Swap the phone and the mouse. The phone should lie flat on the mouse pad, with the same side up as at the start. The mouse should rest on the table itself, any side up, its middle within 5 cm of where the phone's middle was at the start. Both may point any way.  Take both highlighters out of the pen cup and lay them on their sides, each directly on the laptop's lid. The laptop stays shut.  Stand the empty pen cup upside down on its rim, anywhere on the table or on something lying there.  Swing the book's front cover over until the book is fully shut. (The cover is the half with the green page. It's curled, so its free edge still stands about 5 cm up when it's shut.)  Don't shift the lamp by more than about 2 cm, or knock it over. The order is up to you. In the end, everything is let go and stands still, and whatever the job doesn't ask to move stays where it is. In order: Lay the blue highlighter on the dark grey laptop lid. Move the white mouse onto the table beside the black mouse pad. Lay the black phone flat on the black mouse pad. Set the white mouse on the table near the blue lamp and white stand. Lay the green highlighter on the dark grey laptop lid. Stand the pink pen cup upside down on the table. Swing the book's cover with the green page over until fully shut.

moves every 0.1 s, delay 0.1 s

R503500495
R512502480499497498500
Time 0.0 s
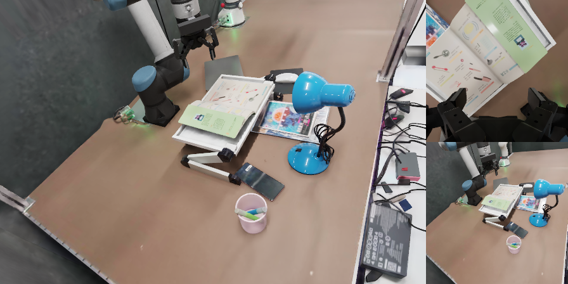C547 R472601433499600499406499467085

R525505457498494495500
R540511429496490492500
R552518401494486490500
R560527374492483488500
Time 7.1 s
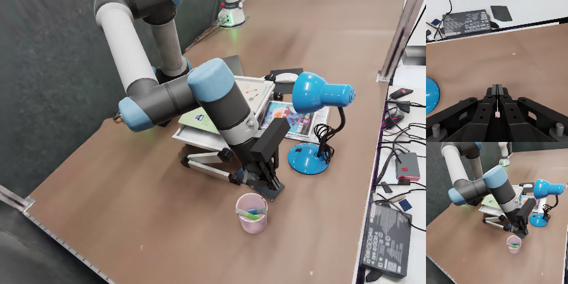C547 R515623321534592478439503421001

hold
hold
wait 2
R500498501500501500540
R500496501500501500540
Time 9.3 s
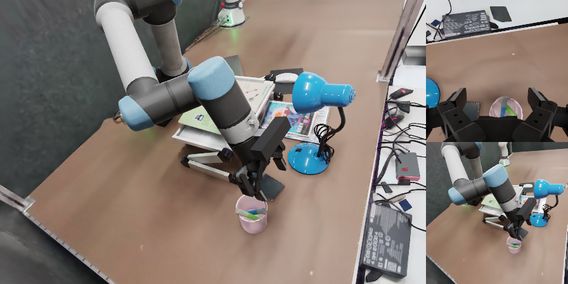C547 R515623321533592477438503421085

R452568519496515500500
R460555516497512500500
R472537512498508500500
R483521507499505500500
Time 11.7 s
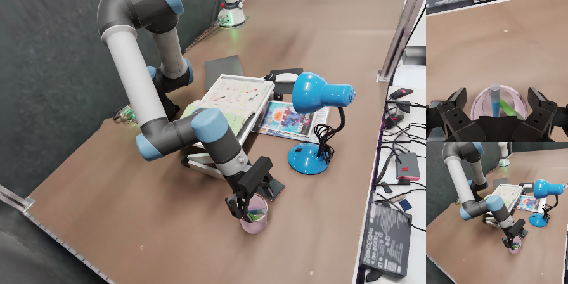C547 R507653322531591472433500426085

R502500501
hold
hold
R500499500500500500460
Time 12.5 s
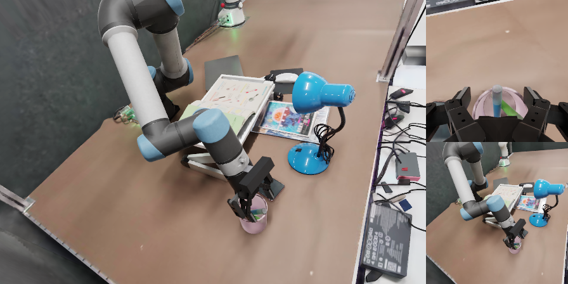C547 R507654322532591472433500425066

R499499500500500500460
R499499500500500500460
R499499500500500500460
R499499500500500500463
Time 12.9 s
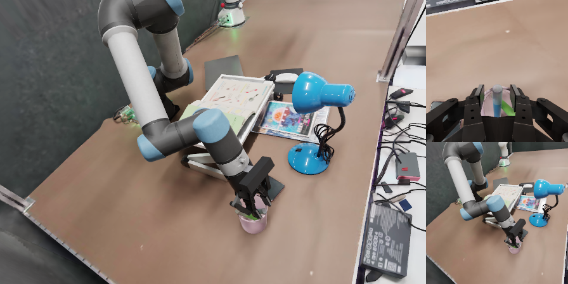C547 R507654322532591472433500425030

R499499500500500500476
R499500500500501500485
R500500500500501500485
R500500500500501500485
hold
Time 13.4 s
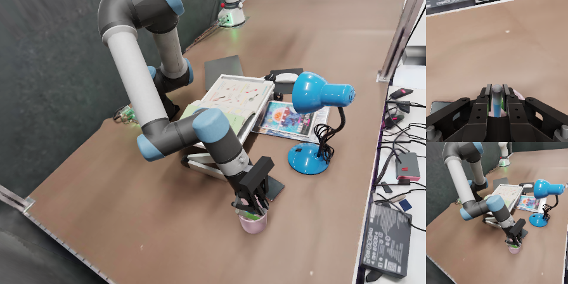C547 R507653322532591472433500426015

R505484495
R510468491
R515452486
R519441484
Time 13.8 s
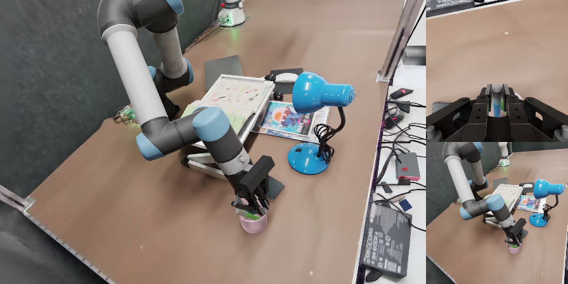C547 R508651321531591472433500426015

R521435482
R522432482
R520430492502502500490
R518429502504505500490
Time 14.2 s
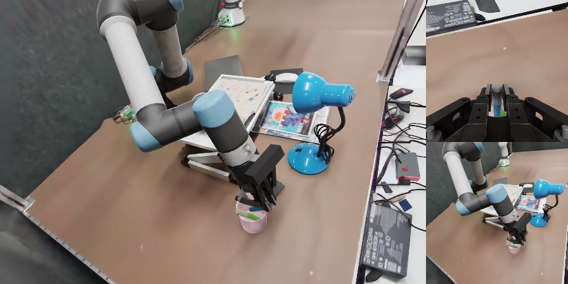C547 R512636317531591472433500426015

R511432525508511500490
R506436544511516499490
R500439560514521499490
R497442570516523499490
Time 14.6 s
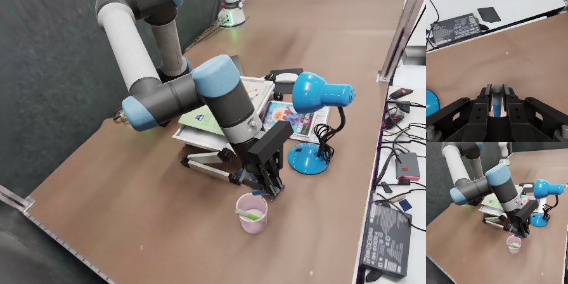C547 R515620321529592475427505432015

R497456557513519499490
R496458560513519500490
R496458563514520500490
R495455569516522500490
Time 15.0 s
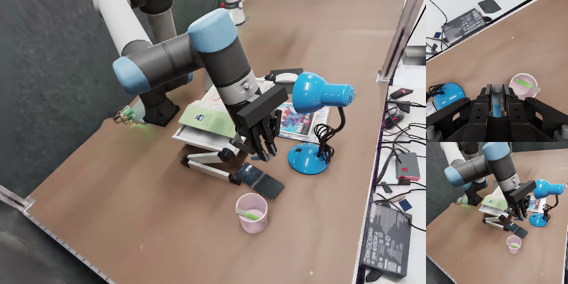C547 R514608335526595481416513447015

R494451575517524499490
R496461559513519499490
R496459560513519499490
R496457562514520499490
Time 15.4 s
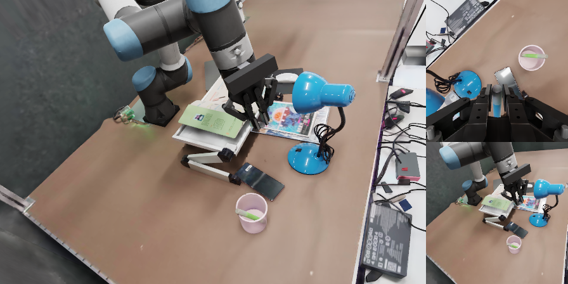C547 R512598351524597489408518465015

R495453568515522499490
R495449574517524499490
R496459558513518499490
R496458560513519499490
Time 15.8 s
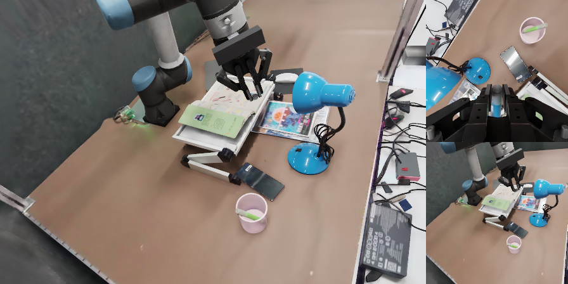C547 R511587367523597496404522485015

R496457562514520499490
R496452569515522499490
R495448574517524499490
R497459559513519499490
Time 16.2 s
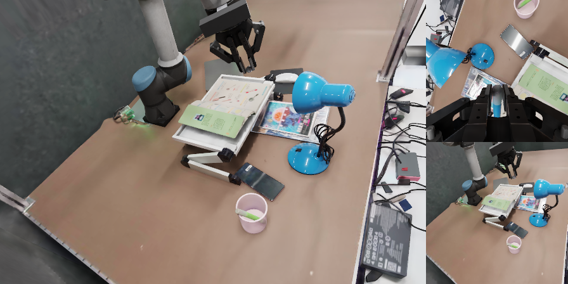C547 R509577381524597504403523504015

R498471541509513499490
R499483524505507499490
R500491512503503500490
R501495506
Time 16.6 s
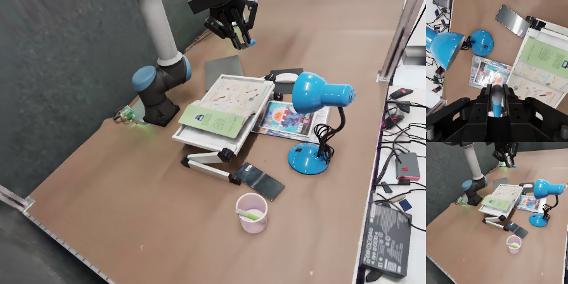C547 R508570393525596509405523519015

R502497503
R502498502
hold
hold
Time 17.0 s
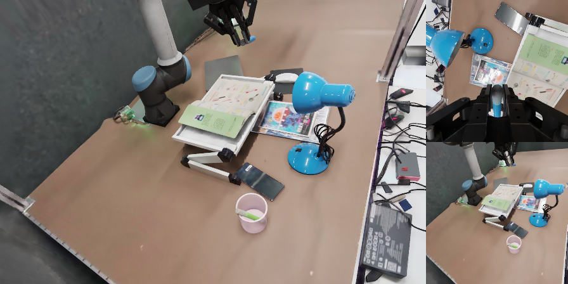C547 R508568394525596510405523520015

R501502499
R500502498
R500502499
hold
hold
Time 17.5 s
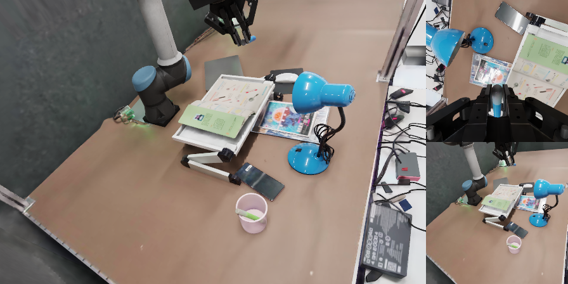C547 R508568394525596510405523520015

R504506503
R518520516502497499490
R537542538504494499490
R557568567508490500490
R572596602511487501490
R559582590510489501490
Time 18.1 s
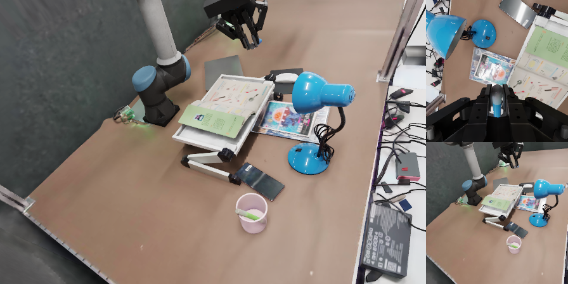C547 R516577401525596514404523516015

R541561570507492501490
R540575593509490502490
R538597630511487503490
R531585615510488503490
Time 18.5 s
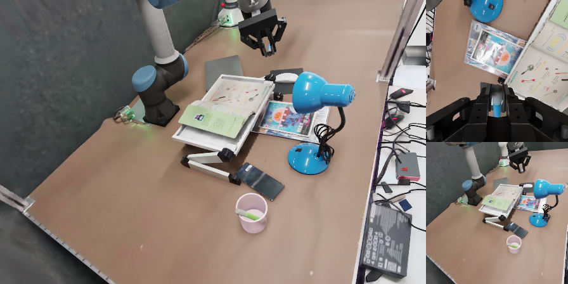C547 R529595422522595523403521509015

R521566591507491503490
R510580618509489504490
R504561591507491504490
R491587634509487506490
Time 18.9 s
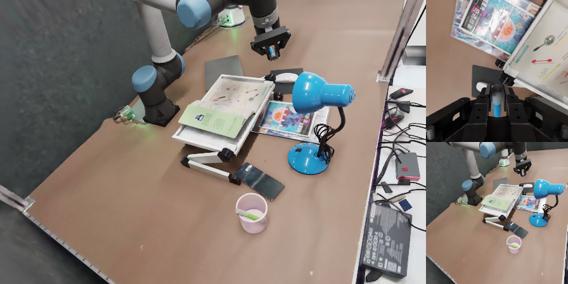C547 R536615449517593532402518501015

R489569608507490505490
R469588642509487507490
R471567610507490506490
R448580635509487508490
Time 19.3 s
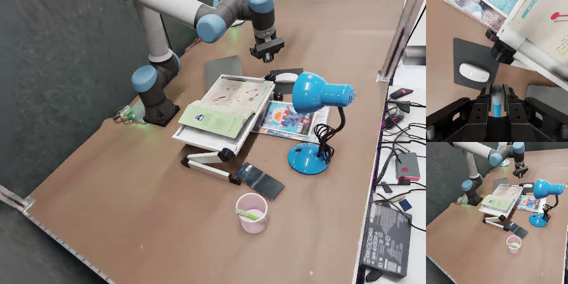C547 R533633478510591540401514493015

R456561603507490507490
R433570620507488509490
R445552589505491507490
R426558599505490508490
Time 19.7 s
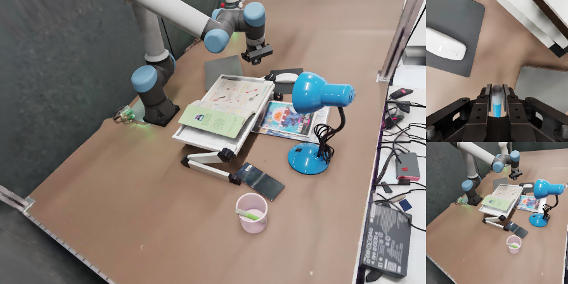C547 R522650506500589546402509484015

R441543573504492506490
R429545576504491507490
R427542570504492507490
R435535558503493507490
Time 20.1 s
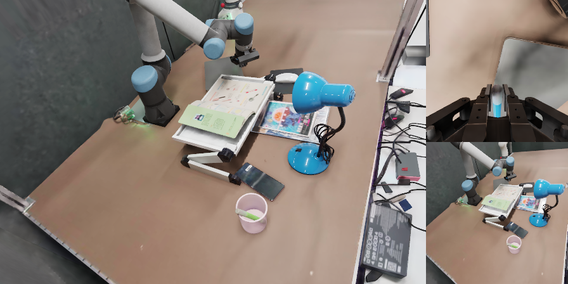C547 R507661526492587549403504476015

R451525541502495505490
R469515525501497503490
R482508513
R491504506
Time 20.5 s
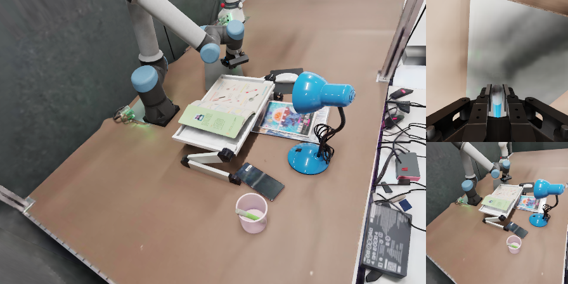C547 R494668537486586550404501472015

R495502503
R497501501
R498501501
hold
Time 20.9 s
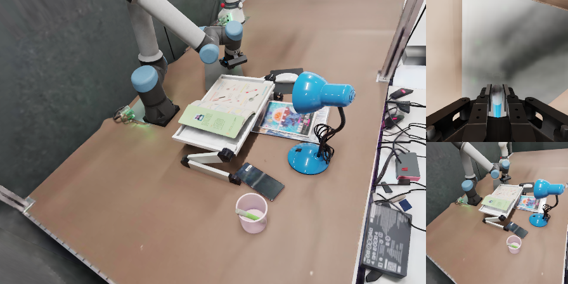C547 R493669538485586550404500471015

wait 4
R501505500
R501511500
R500516500
R500515500
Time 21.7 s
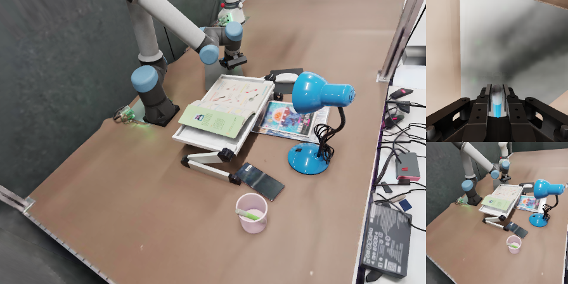C547 R493670538485586550404500471015

R500513500
R500509500500500500525
R500506500500500500525
R500503500500500500525
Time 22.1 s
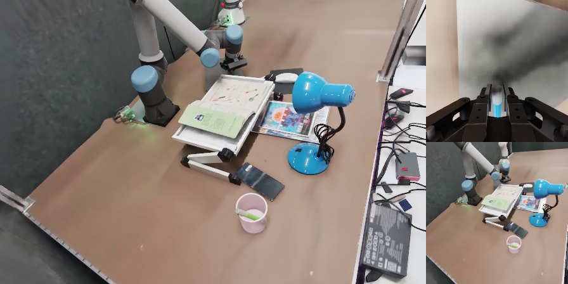C547 R493673538485586550404500471015

R500502500500500500525
R500483496500498500540
R501464491499497499540
R504453475498491497540
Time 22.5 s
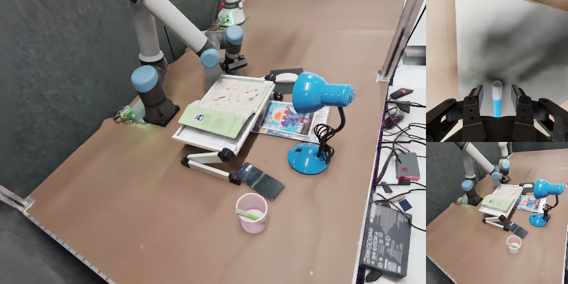C547 R492673538485585550404500471040

R508447460496486494540
R510447448495481492534
R512448439494478491519
R510460451495482493506
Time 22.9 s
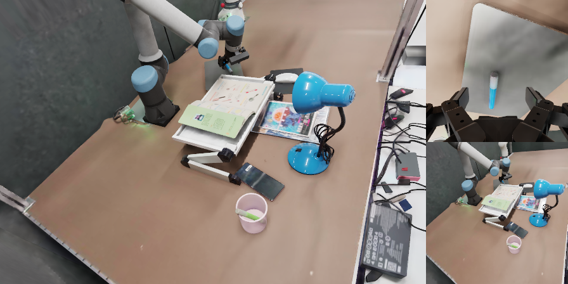C547 R494662530483587546408502462080

R507472465496488495505
R504483479498493497500
R503490489499497498500
R502494494
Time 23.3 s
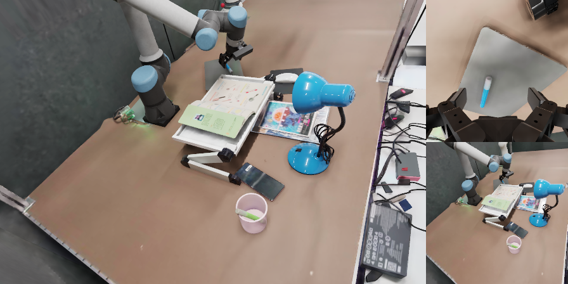C547 R495655521482589541413505451085

R502495496
R502496497
R502498498
hold
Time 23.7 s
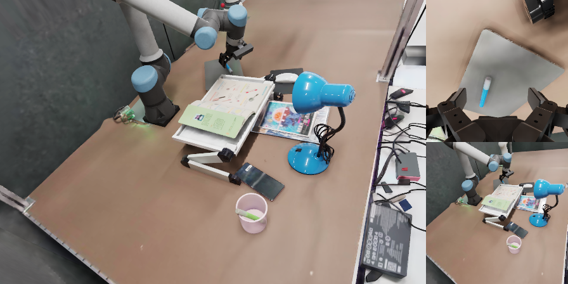C547 R496654520482590541414506450085

hold
hold
R507501499499497499500
R526502493496490495500
R555504486493479490500
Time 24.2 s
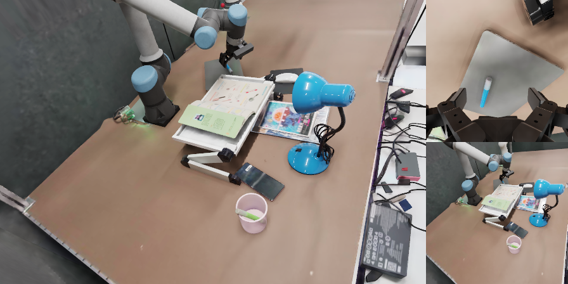C547 R496653519483590540414506449085

R587508479488468484500
R616513474484457480500
R637519473481450478500
R611517480484460483500
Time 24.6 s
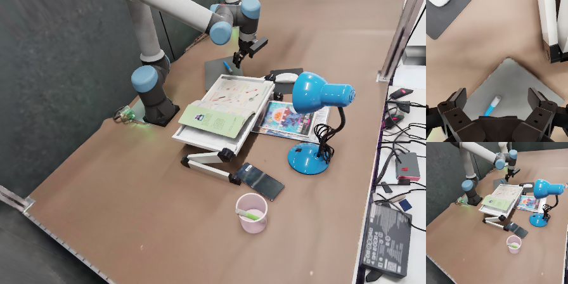C547 R515654515486595529429510430085

R614522484483459484500
R609524488483460485500
R603525492484462487500
R585523495486469490500
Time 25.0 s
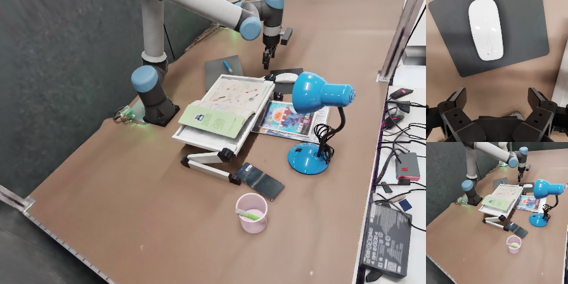C547 R543658510494599511459507409085

R558518498491478493500
R535513501494487496500
R517509502497493498500
R508506502499496500500
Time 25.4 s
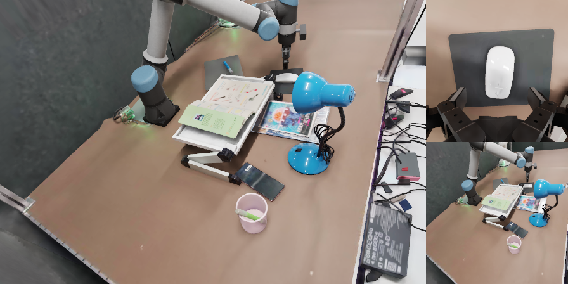C547 R560662508500600501479501402085

R503505503
R501504503
R499504503
R499503502
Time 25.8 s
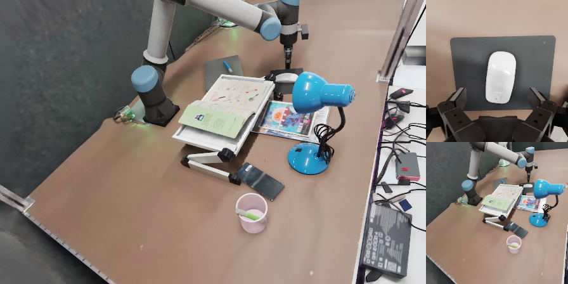C547 R562663508500600500481500402085

R498502501
hold
hold
hold
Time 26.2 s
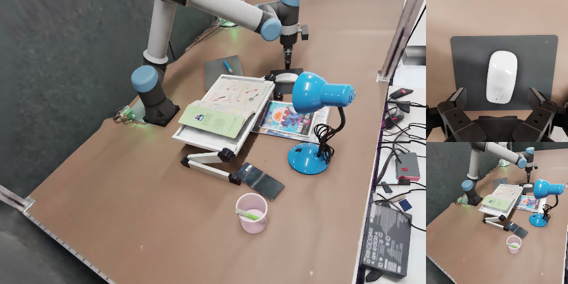C547 R561663509500600500482500402085

R499517498500504500500
R498549494500511500500
R496564491500514500500
R496557492500513500500
R497541493500509500500
R498524495500506500500
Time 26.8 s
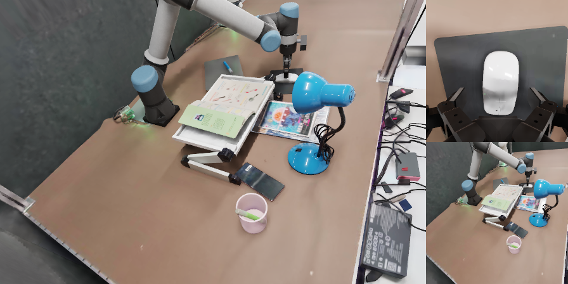C547 R561675508499600500473500404085

R499513496500503500500
R499507497
R500504497
R500502498
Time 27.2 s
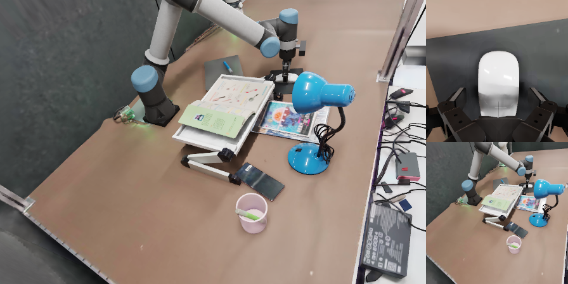C547 R560679507499600500470500405085

hold
hold
hold
R500499500500500500460
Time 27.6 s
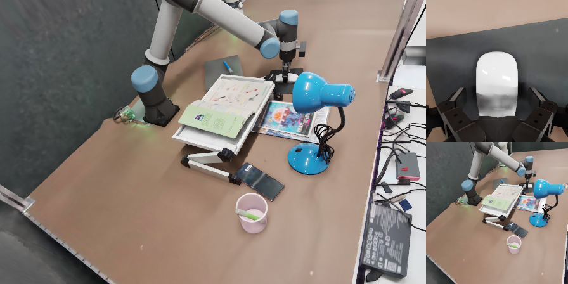C547 R560680507499600500469500405085

R500499500500500500460
R500499500500500500460
hold
R500499500500500500460
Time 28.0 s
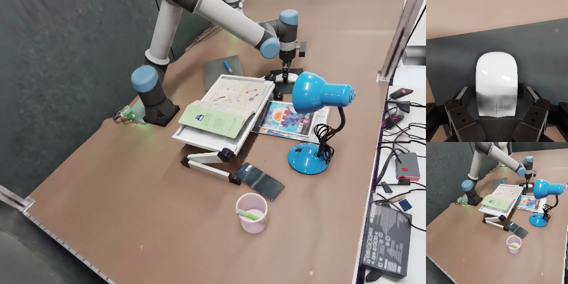C547 R560680507499600500469500405066

R500499500500500500460
R499496501500500500460
R499496501500500499460
R499496501500500499460
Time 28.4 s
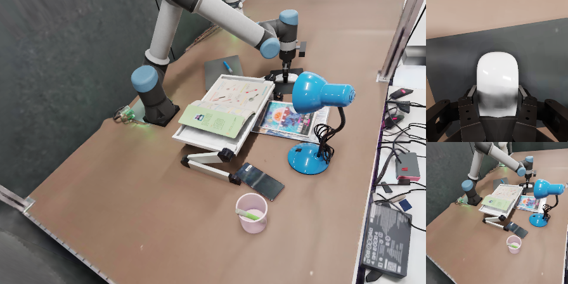C547 R560680507499600500469500405051

R500496501
R501496501
R501496501
R501497501
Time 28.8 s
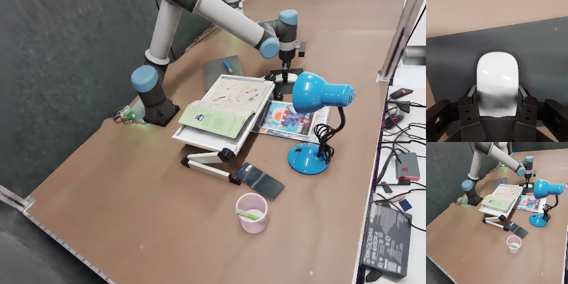C547 R560680507499600500469500405051

R501498501
hold
hold
hold
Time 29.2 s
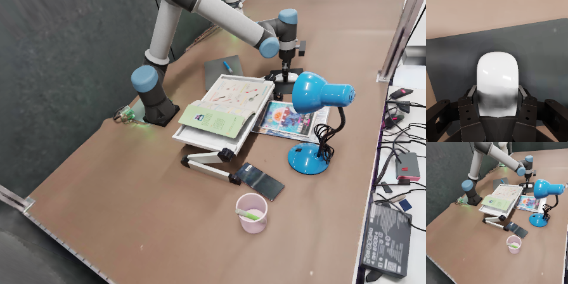C547 R560679507500600500469500405051

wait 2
R500488500
R500475500
R500476500
R500480499
R501487499
R501492499
